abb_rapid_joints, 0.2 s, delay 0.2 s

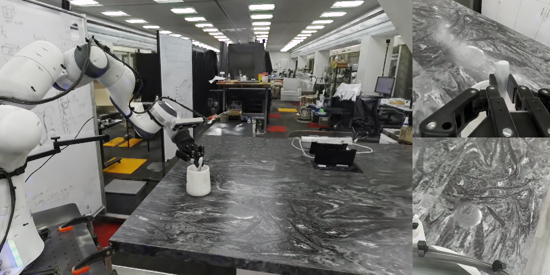R joints 43 54 -25 -82 -35 97 -51, 622 57 131, -6 -89 -44, -100 5 4, 19. Camera 54 -767 514, 57 78 -27, 81 -59 0
MoveAbsJ [42.8,54.2,-24.5,-82.2,-35.4,97.5,-51.5], vmax, fine, tool0;
g_MoveTo 18.9;

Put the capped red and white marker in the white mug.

MoveAbsJ [42.4,54.5,-24.2,-80.9,-34.7,98.3,-50.7], vmax, fine, tool0;
g_MoveTo 0.1;
